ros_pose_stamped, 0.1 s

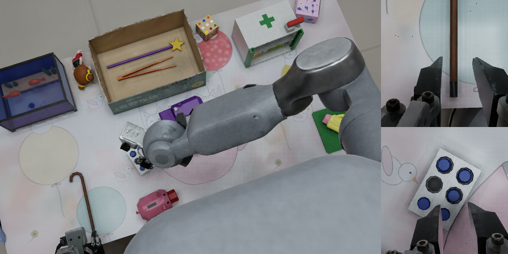R 316 94 77, 16 21 -97, 78 -63 -1, 24. L 162 295 59, 50 -3 -87, -4 -100 1, 25. Camera 99 33 1221, 21 -7 -97, -31 -95 0
right_pose: {position: {x: 0.3161, y: 0.0937, z: 0.0772}, orientation: {x: -0.894, y: -0.428, z: -0.117, w: 0.061}}
right_gripper: {position: 0.0235}
left_pose: {position: {x: 0.1624, y: 0.2954, z: 0.0592}, orientation: {x: 0.966, y: -0.019, z: 0.258, w: 0.011}}
left_gripper: {position: 0.0247}

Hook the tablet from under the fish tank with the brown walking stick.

right_gripper: {position: 0.0240}
left_pose: {position: {x: 0.1715, y: 0.2951, z: 0.0305}, orientation: {x: 0.966, y: -0.019, z: 0.258, w: 0.011}}
left_gripper: {position: 0.0243}
